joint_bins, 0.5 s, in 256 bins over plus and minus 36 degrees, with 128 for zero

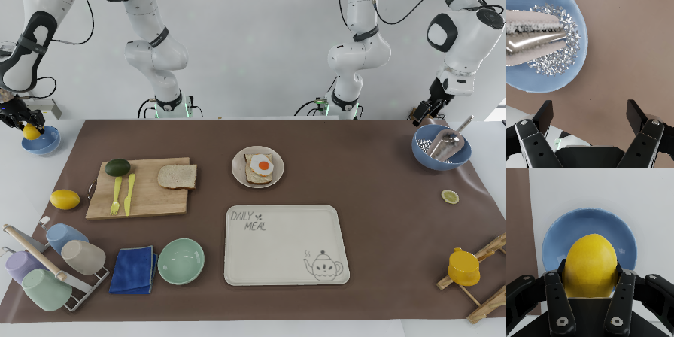R joints -8 3 -50 -127 4 129 -62, 288 -857 94, 1 1 -100, 5 -100 -1, 53. L joints 3 -31 11 -141 6 111 -16, 366 547 208, 0 0 -100, 50 -87 0, 84. Camera 1065 -56 889, -59 2 -80, 2 100 1

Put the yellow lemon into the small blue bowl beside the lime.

120 150 136 123 152 147 111 37 128 128 128 128 128 128 128 246
